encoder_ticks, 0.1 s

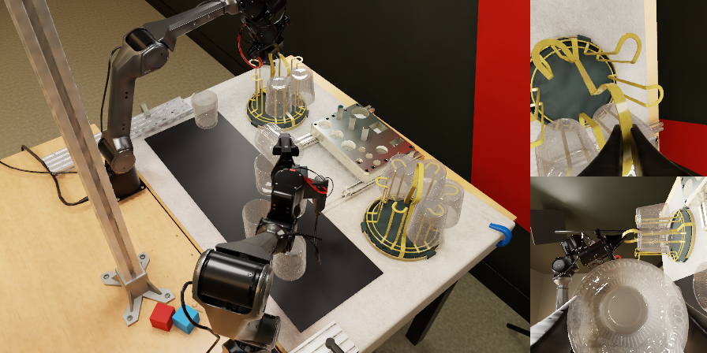R joints 36 69 -19 -43 -17 90, 276 -37 230, 61 79 -3, -2 -2 -100, 76. L joints 1 111 -110 65 -2 -87, 523 295 219, 48 3 -87, 87 -6 48, 6. Camera -220 -611 969, 41 54 -74, 79 -61 0
2453,2835,1835,1559,1850,3077,76,2061,3313,794,2786,2025,1060,6

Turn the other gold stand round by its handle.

2453,2837,1829,1540,1843,3078,34,2061,3318,787,2801,2044,864,0
